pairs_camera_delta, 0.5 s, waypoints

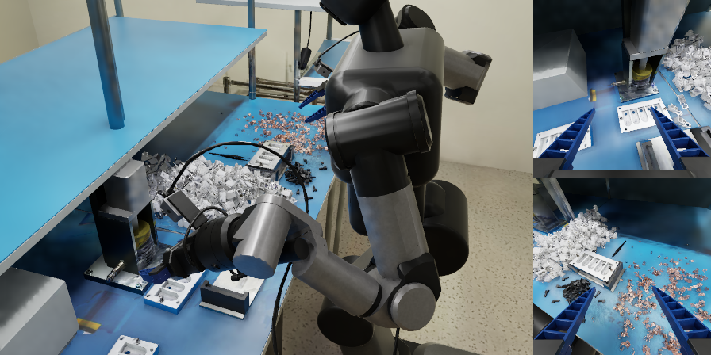R 123 -200 1475, -80 55 23, -11 -52 85, 102. L -195 155 913, -70 24 67, 54 -43 72, 102. Camera 755, 0 -84 -54

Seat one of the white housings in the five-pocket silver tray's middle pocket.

L: position x=+14 y=+0 z=+35 rotation rx=-0.1 ry=+11.7 rz=+3.6 grip=-69
